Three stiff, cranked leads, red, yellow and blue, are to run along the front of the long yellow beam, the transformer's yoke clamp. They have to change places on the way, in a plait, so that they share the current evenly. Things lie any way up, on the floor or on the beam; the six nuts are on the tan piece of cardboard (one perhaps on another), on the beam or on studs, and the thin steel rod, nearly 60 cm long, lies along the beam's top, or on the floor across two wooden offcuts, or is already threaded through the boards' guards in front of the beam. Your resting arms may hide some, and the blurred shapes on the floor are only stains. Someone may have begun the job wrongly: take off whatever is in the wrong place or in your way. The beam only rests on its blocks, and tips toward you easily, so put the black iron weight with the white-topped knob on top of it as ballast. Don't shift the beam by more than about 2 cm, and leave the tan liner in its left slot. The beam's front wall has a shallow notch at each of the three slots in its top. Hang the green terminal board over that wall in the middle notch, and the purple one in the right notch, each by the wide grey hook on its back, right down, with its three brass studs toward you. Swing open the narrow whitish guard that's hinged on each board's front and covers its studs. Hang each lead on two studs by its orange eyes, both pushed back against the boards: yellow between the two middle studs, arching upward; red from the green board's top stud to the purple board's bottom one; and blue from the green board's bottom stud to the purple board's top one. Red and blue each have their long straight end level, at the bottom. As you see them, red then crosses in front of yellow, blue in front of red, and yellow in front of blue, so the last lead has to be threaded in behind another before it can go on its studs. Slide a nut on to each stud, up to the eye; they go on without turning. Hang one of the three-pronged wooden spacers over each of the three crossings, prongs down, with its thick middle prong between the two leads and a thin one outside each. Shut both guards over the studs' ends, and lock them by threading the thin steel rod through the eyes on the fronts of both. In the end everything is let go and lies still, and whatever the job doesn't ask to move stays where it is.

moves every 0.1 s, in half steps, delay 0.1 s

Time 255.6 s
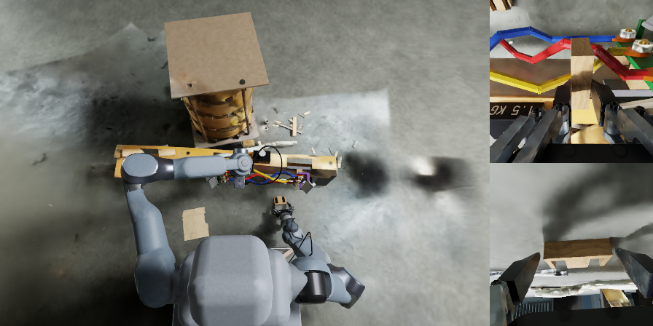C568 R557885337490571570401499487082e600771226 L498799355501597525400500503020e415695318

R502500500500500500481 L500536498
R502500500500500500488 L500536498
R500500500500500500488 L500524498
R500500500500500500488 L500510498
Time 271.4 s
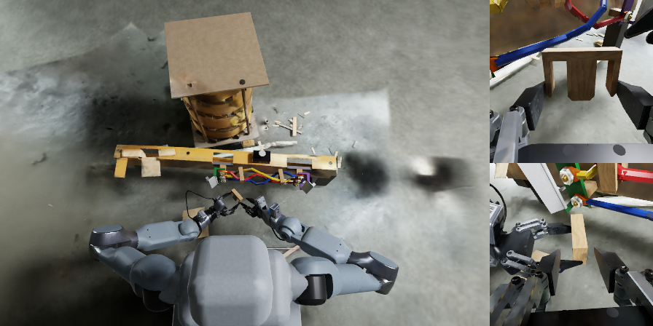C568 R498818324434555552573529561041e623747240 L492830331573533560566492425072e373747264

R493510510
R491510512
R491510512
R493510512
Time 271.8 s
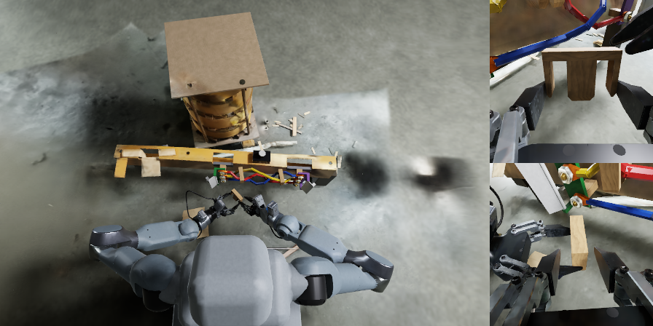C568 R496820326434555552573529561041e621750241 L492830330573533560566492425072e373747264

R493510510
R493510510
R496508508
R500504506502500500468
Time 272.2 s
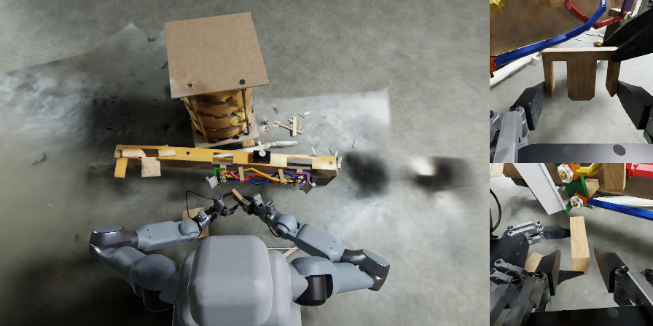C568 R494822328434555552573529561041e619753242 L492830330573533560566491425072e373747264

R502502502502500500468
R502502502500500500478
R500500500498500500490
R500500498500500500490
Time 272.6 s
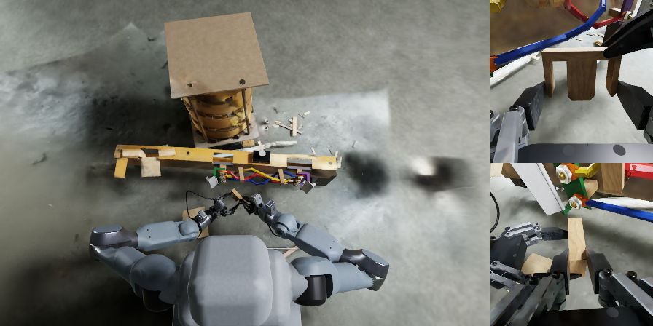C568 R494822328434554553573529562020e619753242 L492831330573533560566491425072e373747264

R500500500500500500490
hold
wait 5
L500500502500500500516
L500500502500500500516
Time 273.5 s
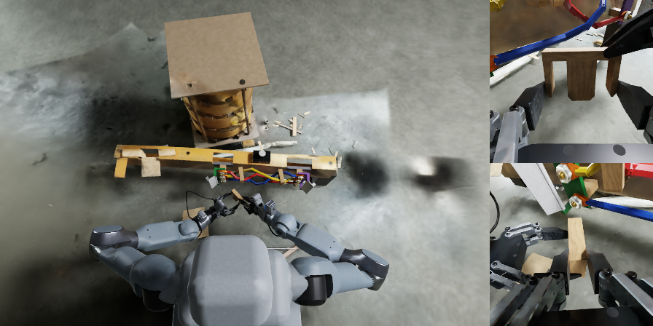C568 R494822328434554552573529562020e619753243 L492831330573533560566491425073e373747264

L500500500500500500513
hold
hold
hold
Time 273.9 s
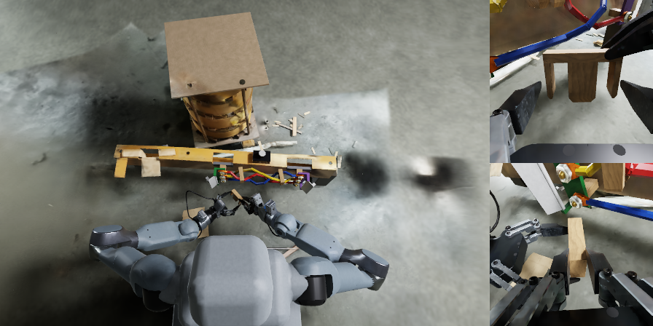C568 R494822328434554552573529562020e619753243 L492830330573533560566491425087e372747264

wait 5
L488496491
L479490483
L462484470
L456480457
L466486466
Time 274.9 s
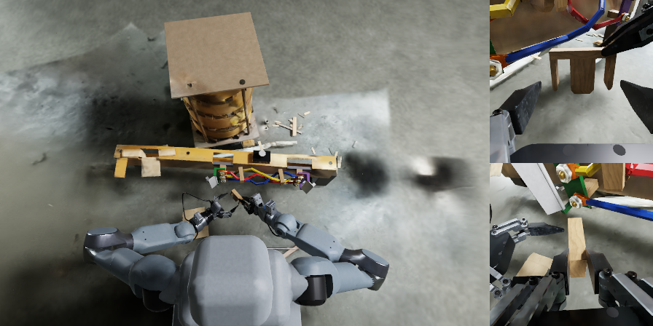C568 R494822328434554552573529562020e619753242 L487828327573533561566492425087e370743261

L481492479
R528490502506508496490 L495494490
R554478501510514493490 L496500494e497502486
R586464499515520485490 Le499504486
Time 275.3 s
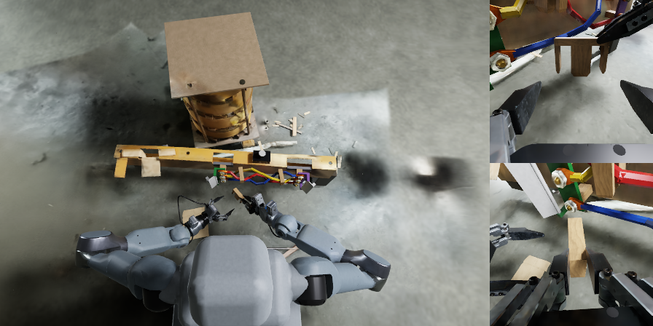C568 R498820329438554557576526559020e620750241 L484826323573533560566491425087e367740258

R604448506521524481490 L496500500
R598446512521522481490
R587450515519518483490
R563462518515514489490
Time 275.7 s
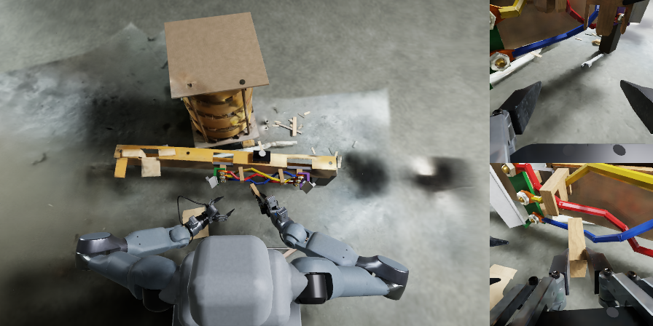C568 R519811333455551574587507548020e628738237 L484826323573533560566491425087e366740257

R547476517509510490490e509478488
R524490507504504494490
R510498501
R502502498
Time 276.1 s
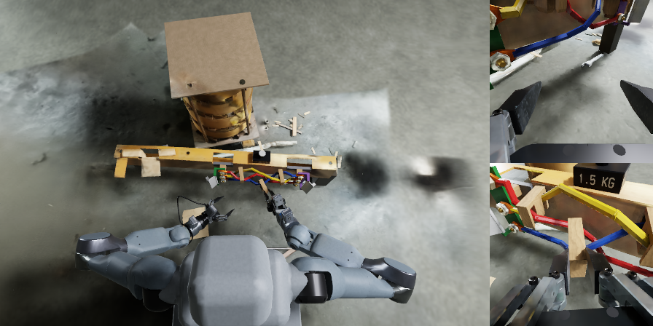C568 R527806336462548579590499544020e629733235 L483826323573533560566491425087e366740256

hold
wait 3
R493500514498516500490
R484496529498532500490
R468486534500534504490
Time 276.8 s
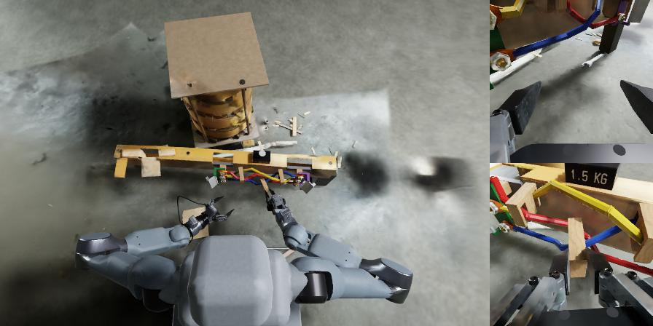C568 R528807338470550581593497536020e626739234 L483826323573533560566491425087e366740256

R470488534500534502490
R476492535500534502490
R478498535502534504490
R484502535502536502490
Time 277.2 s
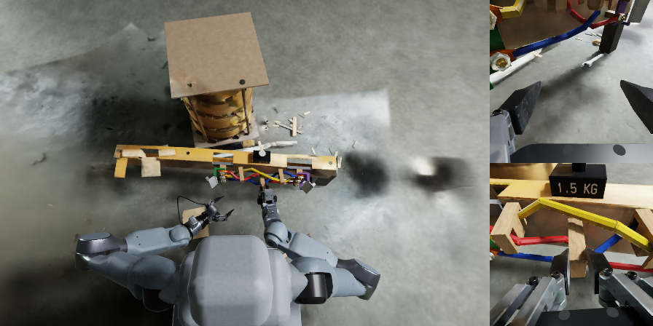C568 R524805345492550586599498510020e610763234 L483826323573533560566491425087e366740256

R484504533500536500490
R487512521500520502490
R489522509500506502490e463522486
R500528502e477512479
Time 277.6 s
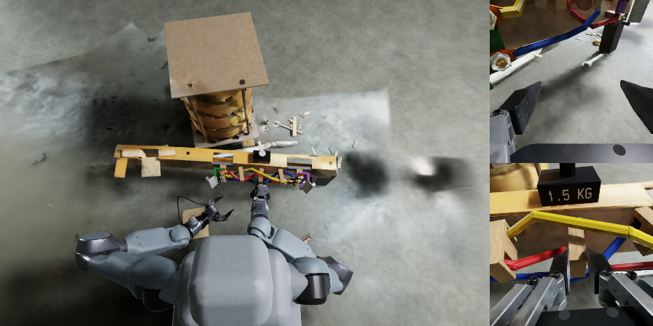C568 R522807350508550586600499491020e593777236 L483826323573533560566491425087e366740256

R496530498498504500490
R500528500
R496524500
R498522498
